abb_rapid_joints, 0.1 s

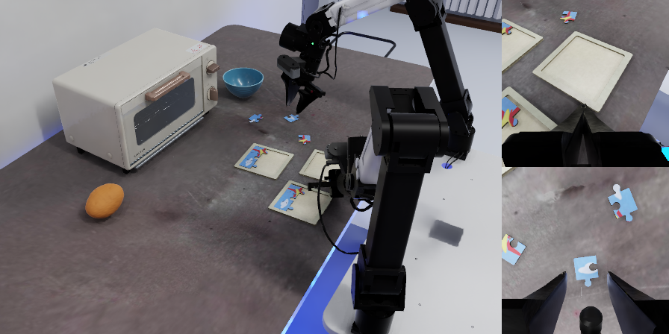R joints 4 115 86 -48 -15 -55, 422 -234 38, 16 26 -95, 86 -51 1, 45. L joints -61 92 25 28 -8 -5, 195 -6 21, 49 -61 -63, -79 -61 -2, 0. Camera -95 876 758, 40 -69 -61, -86 -51 0
T_ROB_R: MoveAbsJ [4.2,115.0,85.7,-47.6,-14.5,-54.5], vmax, fine, tool0;
T_ROB_R: g_MoveTo 45.0;
T_ROB_L: MoveAbsJ [-61.4,92.1,25.4,27.6,-7.6,-5.0], vmax, fine, tool0;
T_ROB_L: g_MoveTo 0.0;

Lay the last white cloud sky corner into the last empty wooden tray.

T_ROB_R: MoveAbsJ [2.2,116.8,87.5,-50.4,-17.9,-63.0], vmax, fine, tool0;
T_ROB_R: g_MoveTo 46.1;
T_ROB_L: MoveAbsJ [-64.2,92.9,25.1,33.3,-9.8,-7.1], vmax, fine, tool0;
T_ROB_L: g_MoveTo 0.3;
